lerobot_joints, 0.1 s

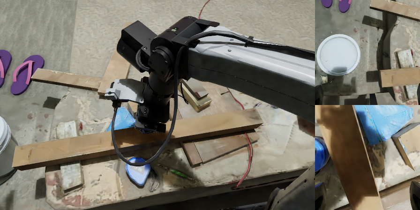R joints 42 106 91 -66 -6 -36, 274 -42 139, 5 18 -98, 98 -20 1, 85. L joints 13 76 98 -84 7 11, 270 351 316, 46 -1 -89, 0 -100 2, 98. Camera 54 -4 559, 50 -14 -85, -14 -99 8
{"right_j1.pos": 42.1, "right_j2.pos": 106.2, "right_j3.pos": 91.0, "right_j4.pos": -66.0, "right_j5.pos": -5.6, "right_j6.pos": -36.2, "right_grip.pos": 87, "left_j1.pos": 12.6, "left_j2.pos": 76.3, "left_j3.pos": 97.6, "left_j4.pos": -84.5, "left_j5.pos": 6.6, "left_j6.pos": 10.7, "left_grip.pos": 100}

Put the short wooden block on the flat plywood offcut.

{"right_j1.pos": 34.4, "right_j2.pos": 122.6, "right_j3.pos": 113.1, "right_j4.pos": -78.4, "right_j5.pos": -8.9, "right_j6.pos": -68.5, "right_grip.pos": 87, "left_j1.pos": 12.6, "left_j2.pos": 76.3, "left_j3.pos": 97.6, "left_j4.pos": -84.5, "left_j5.pos": 6.6, "left_j6.pos": 10.7, "left_grip.pos": 100}
